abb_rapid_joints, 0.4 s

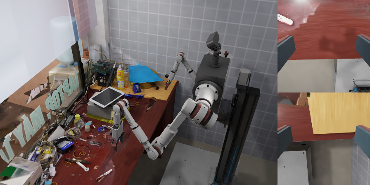R joints 113 -71 -81 -118 20 126 3, 444 -417 128, 27 -2 -96, -4 -100 1, 78. L joints -113 -87 102 -113 -11 134 -18, 525 397 141, 1 -2 -100, 0 -100 2, 78. Torso joints 558. Base. Camera -45 1443 1375, 31 -76 -56, -93 -38 0
T_ROB_R: MoveAbsJ [112.5,-70.8,-81.3,-117.9,20.4,125.9,2.9], vmax, fine, tool0;
T_ROB_R: g_MoveTo 78.2;
T_ROB_L: MoveAbsJ [-113.1,-87.1,102.0,-113.0,-11.2,133.8,-17.8], vmax, fine, tool0;
T_ROB_L: g_MoveTo 78.2;
Set_torso [558.0];
Set_base [0.0,0.0,0.0];

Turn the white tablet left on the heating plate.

Set_base [19.9,1.6,0.0];
